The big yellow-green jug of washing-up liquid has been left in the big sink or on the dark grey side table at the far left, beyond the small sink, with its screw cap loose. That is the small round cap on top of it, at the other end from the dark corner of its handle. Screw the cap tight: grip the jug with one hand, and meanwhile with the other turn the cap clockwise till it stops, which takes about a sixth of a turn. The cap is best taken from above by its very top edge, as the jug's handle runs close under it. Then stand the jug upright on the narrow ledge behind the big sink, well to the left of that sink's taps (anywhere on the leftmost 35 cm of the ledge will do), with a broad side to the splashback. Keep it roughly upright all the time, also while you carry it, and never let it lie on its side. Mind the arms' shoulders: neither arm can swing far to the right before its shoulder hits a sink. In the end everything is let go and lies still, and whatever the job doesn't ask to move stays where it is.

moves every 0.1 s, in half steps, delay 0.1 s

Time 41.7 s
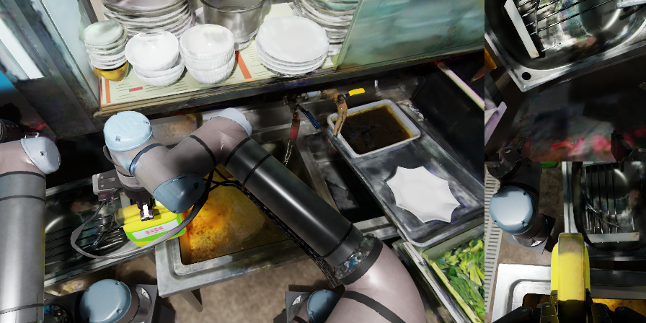C557 R444672323487599497469499595030 L362666373501587549400500503088

R502510498
R502512498
R500500500500500500490
hold
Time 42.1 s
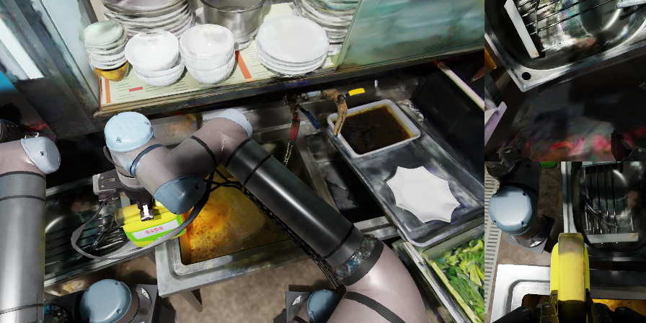C557 R444672323486599497469498595030 L362666373501587549400500503088

R500498500
hold
L507502493498504500500
L524504476496518498500
L551508449492536495500
L578510421491554493500
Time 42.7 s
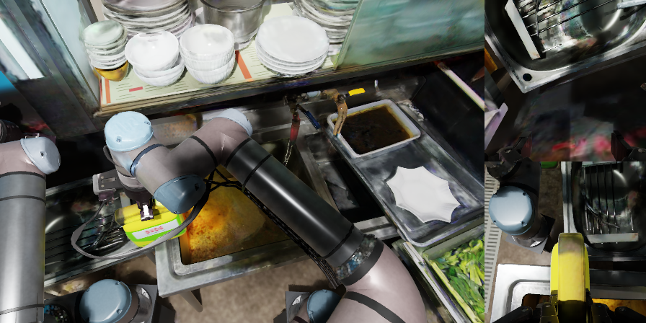C557 R444672323486599497469498595030 L363667372502587549400500505088

L603512396491568489500
L616510381493578487500
L621504377496578483500
L612500388500570484500
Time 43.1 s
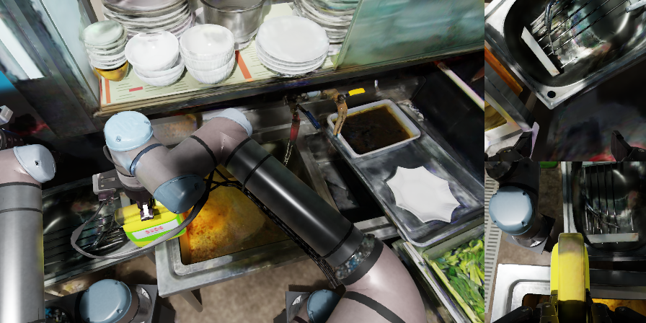C557 R444672323486599497469498595030 L374668361518589543405504531088

L587496412501556486500
L560496440503536490500
L536498465503522494500
L518500482500510496500
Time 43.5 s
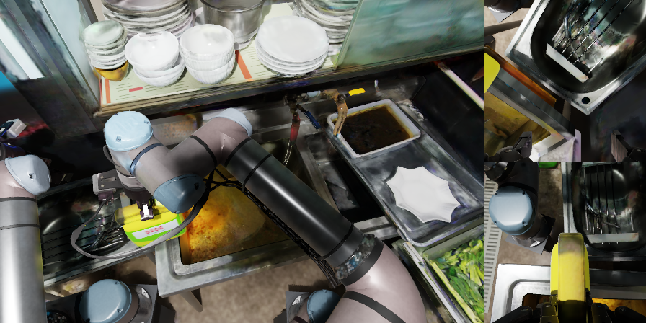C557 R444672323486599497469498595030 L385667350533587536416509553088

L509500491
L503500494
hold
hold
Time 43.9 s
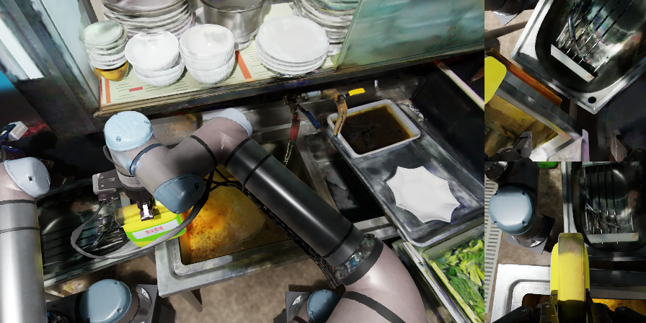C557 R444672323486599497469498595030 L387668348535587535418510556088

hold
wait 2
L504498496502504500500
L520498484502512496500
L542494462505524492500
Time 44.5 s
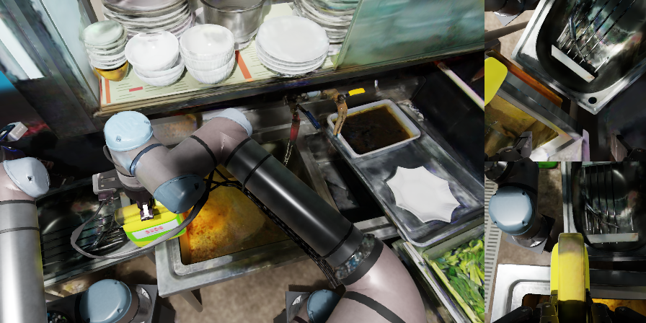C557 R444672323486599497469498595030 L387667348535587535418511556088

L566490438509538487500
L589484416514550481500
L606478400518560476500
L620470389525564470500
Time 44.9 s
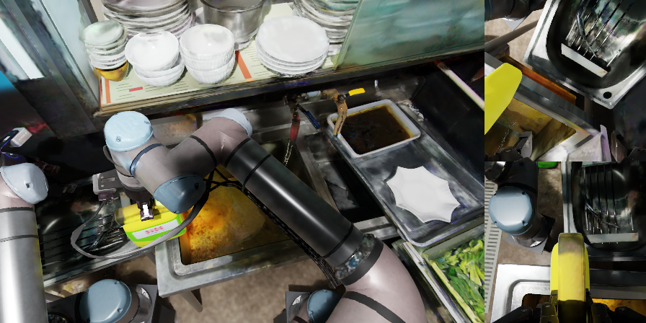C557 R444672323486599497469498595030 L394666341544584533427512567088

L626462384531564469500
L624456386536562465500
L617452395539556468500
L604452408539546470500
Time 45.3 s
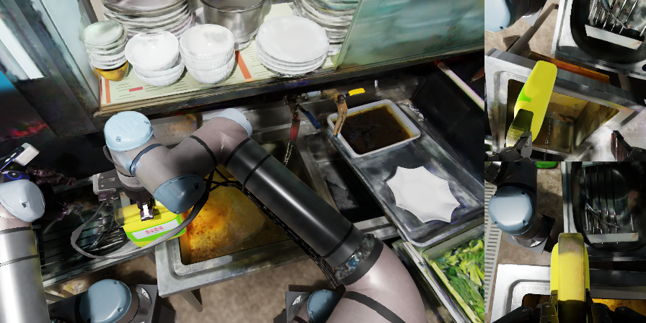C557 R444672323486599497469498595030 L408662328562573527450511586088

L586458426535536473500
L562468446526526478500
L540480466518516486500
L522488480511510491500
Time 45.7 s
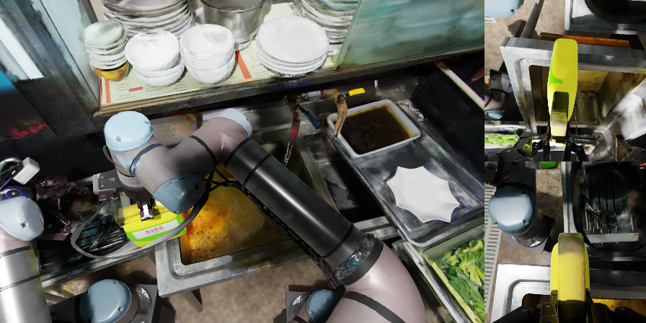C557 R444672323486599497469498595030 L419656318574562526465502594088

L511496491506504497500
L507498495
L502502498
hold
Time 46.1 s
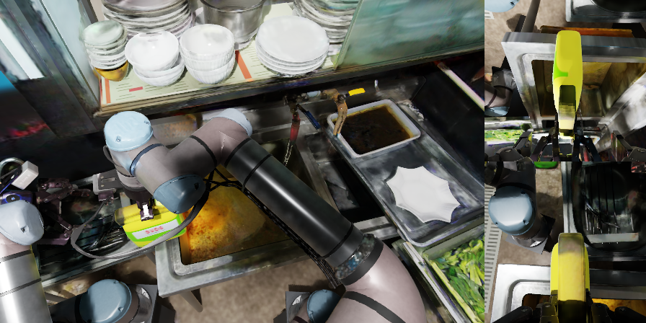C557 R444672323486599497469498595030 L421655316577559526468500595088

hold
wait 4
L502500502
L503506506
L509514515
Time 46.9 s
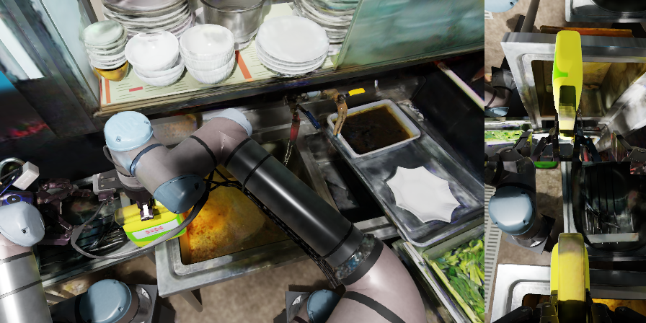C557 R444672323486599497469498595030 L421655316577559526468500595088

L516522524502498498500
L525530533504496496500
L532536537505496494500
L542540538507496491500
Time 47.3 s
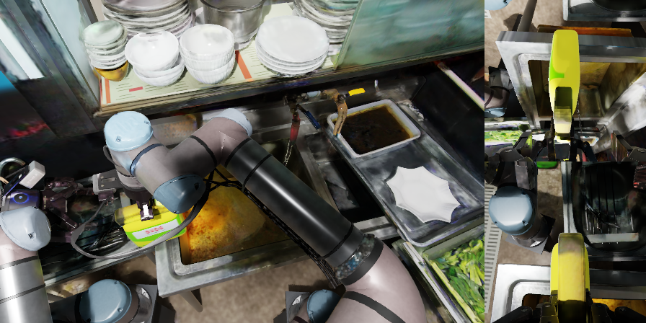C557 R444672323486599497469498595030 L423658319577558527467499595088

L551540535507496489500
L559540530508496485500
L564538520508498483500
L567536511506500480500
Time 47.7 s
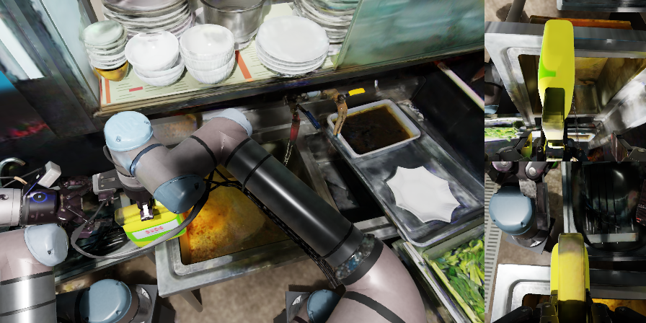C557 R444672323486599497469498595030 L429663323578554530466498594088

L566532501506502479500
L561530492504504478500
L556526487504504480500
L546520484502504482500
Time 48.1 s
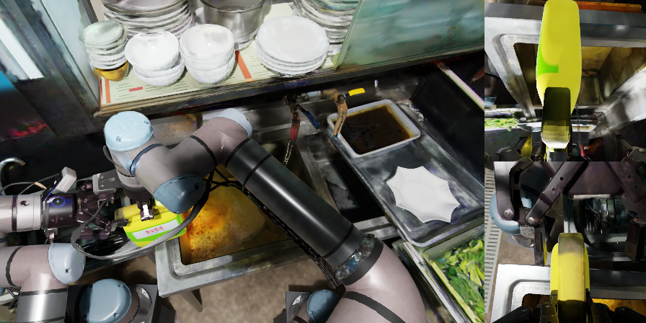C557 R444672323486599497469498595030 L436667324583547531466498594088

L534514485501504486500
L521510490501504490500
L511506493
L506502497
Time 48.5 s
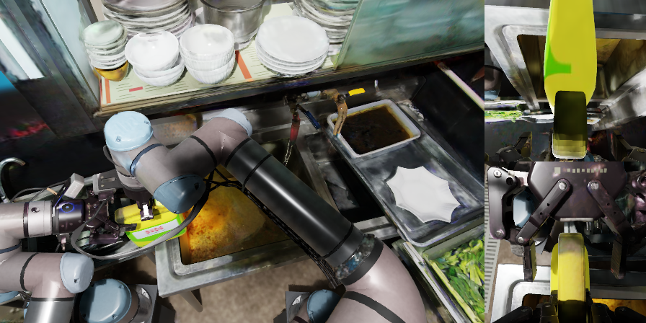C557 R444672323486599497469498595030 L441669323586541530467500594088

hold
hold
hold
hold
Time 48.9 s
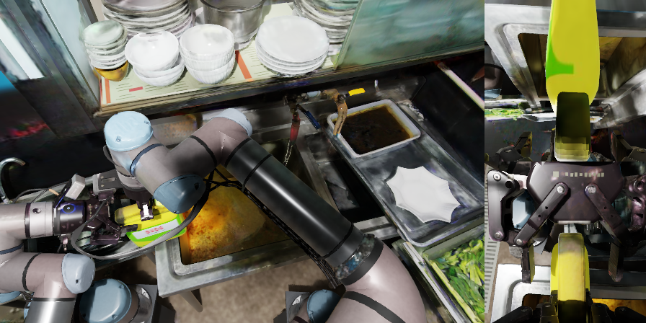C557 R444672323486599497469498595030 L441669322587540529468500595088

hold
L498500500500498502460
L498500500500498502460
L498500500500498502460
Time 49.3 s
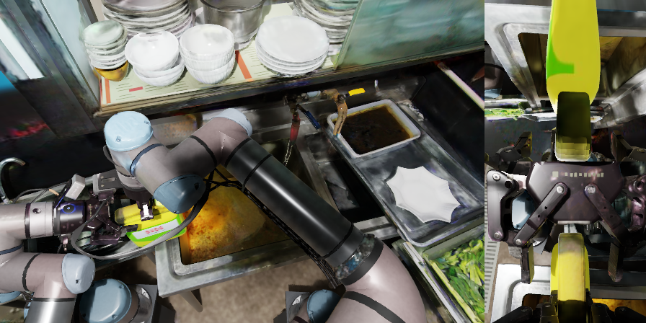C557 R444672323486599497469498595030 L442669322587540529468500595088

hold
L500498500500500500460
L500498500500500500460
L500500500500500500460
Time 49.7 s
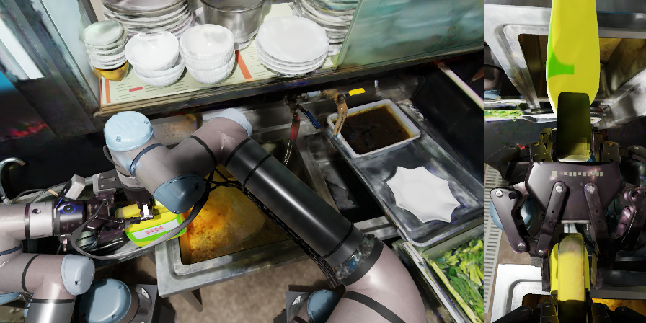C557 R444672323486599497469498595030 L441669322586541530467500594048

L500500500500500500460
L500500500500500500461
L500502500500500500470
L500502500500500500470
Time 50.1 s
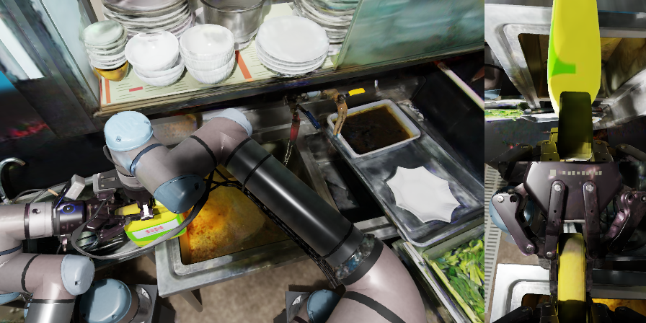C557 R444672324486599497469498595030 L441669322586541530467500594030

L500502500500500500470
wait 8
R500500498500500500540
R500500498500500500540
R500500498500500500540
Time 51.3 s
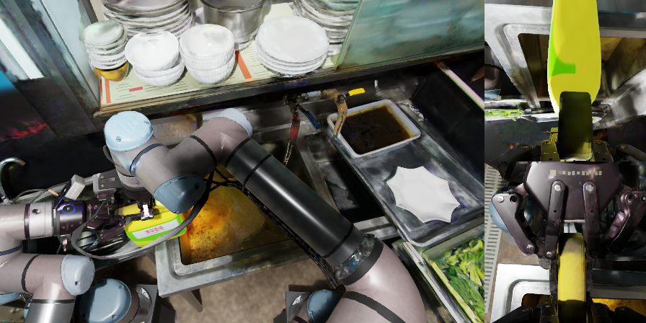C557 R444672324486599497469498595030 L441669322586541530467500594030

R500500498500500500540
R500496500500500500540
R500494502500500500538
R502474502500500500524
